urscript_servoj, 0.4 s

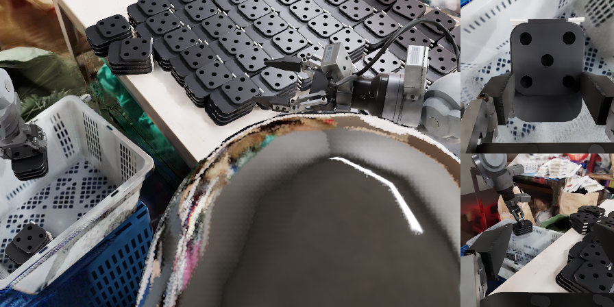R joints -148 -46 89 81 91 25 -41, 571 14 167, 21 97 -11, 98 -21 0, 78. L joints 125 55 -37 -76 -158 21 -9, 573 464 -73, 29 9 -95, 30 -95 1, 56. Camera -43 29 827, 58 3 -81, 6 -100 0
servoj([-2.5884, -0.7972, 1.5511, 1.4190, 1.5936, 0.4376, -0.7093]) # right
rq_move(54) # right
servoj([2.1862, 0.9678, -0.6435, -1.3249, -2.7663, 0.3632, -0.1621]) # left
rq_move(110) # left

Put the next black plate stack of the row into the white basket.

rq_move(53) # right
servoj([2.5746, 0.9361, -0.8876, -1.0728, -2.8171, 0.2790, -0.2601]) # left
rq_move(217) # left
